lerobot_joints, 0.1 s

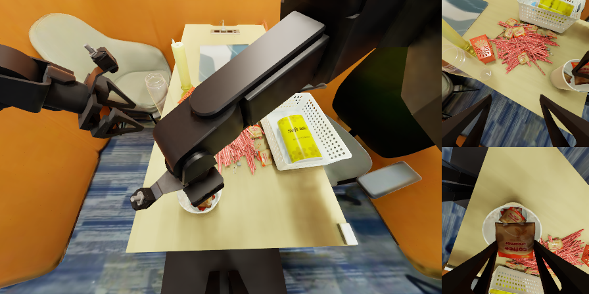R joints -95 -2 110 -119 -83 3 69, 317 69 120, 0 2 -100, 83 56 1, 60. L joints 67 -75 -73 119 82 -18 -50, 464 226 187, 29 -55 -79, -88 -47 1, 82. Torso joints 120. Base. Camera 221 24 443, 51 -2 -86, -2 -100 1
{"right_j1.pos": -95.2, "right_j2.pos": -2.2, "right_j3.pos": 110.2, "right_j4.pos": -119.1, "right_j5.pos": -82.8, "right_j6.pos": 2.6, "right_j7.pos": 69.0, "right_grip.pos": 60, "left_j1.pos": 67.3, "left_j2.pos": -74.7, "left_j3.pos": -73.3, "left_j4.pos": 119.3, "left_j5.pos": 82.0, "left_j6.pos": -18.0, "left_j7.pos": -50.1, "left_grip.pos": 82, "t1.pos": 119.9, "forward.pos": 0.0, "left.pos": 0.0, "turn_left.pos": 0.0}

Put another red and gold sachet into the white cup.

{"right_j1.pos": -95.2, "right_j2.pos": -2.5, "right_j3.pos": 110.2, "right_j4.pos": -119.3, "right_j5.pos": -82.9, "right_j6.pos": 2.3, "right_j7.pos": 69.0, "right_grip.pos": 57, "left_j1.pos": 67.3, "left_j2.pos": -74.7, "left_j3.pos": -73.3, "left_j4.pos": 119.3, "left_j5.pos": 82.0, "left_j6.pos": -18.0, "left_j7.pos": -50.1, "left_grip.pos": 82, "t1.pos": 119.9, "forward.pos": 0.0, "left.pos": 0.0, "turn_left.pos": 0.0}
